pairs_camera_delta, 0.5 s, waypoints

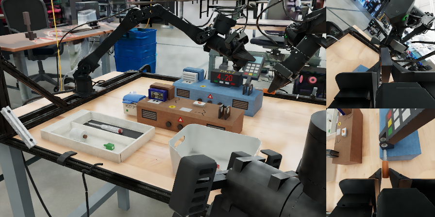R 357 -61 995, -53 75 39, 52 -7 85, 14. L 313 -165 1063, 66 50 -57, -37 -44 -82, 18. Camera 426, -1 -92 -38

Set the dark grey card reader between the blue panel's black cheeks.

R: position x=-6 y=-2 z=+3 rotation rx=+0.0 ry=+0.2 rz=+0.0 grip=-14 | L: position x=+0 y=+6 z=+2 rotation rx=+0.5 ry=+0.1 rz=-0.2 grip=-18
